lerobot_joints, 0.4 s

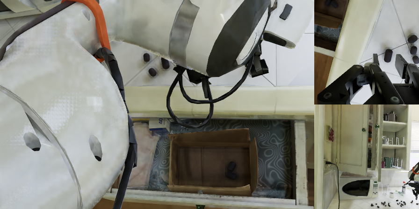R joints -16 19 -29 -114 14 132 46, 447 -414 71, 2 0 -100, 99 -15 2, 33. Camera 174 -311 711, 38 11 -92, -35 -90 -26
{"j1.pos": -15.7, "j2.pos": 19.1, "j3.pos": -29.0, "j4.pos": -113.5, "j5.pos": 13.9, "j6.pos": 131.5, "j7.pos": 45.8, "grip.pos": 37}

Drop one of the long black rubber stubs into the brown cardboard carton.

{"j1.pos": -17.1, "j2.pos": 28.1, "j3.pos": -27.8, "j4.pos": -108.8, "j5.pos": 17.5, "j6.pos": 133.4, "j7.pos": 47.3, "grip.pos": 37}
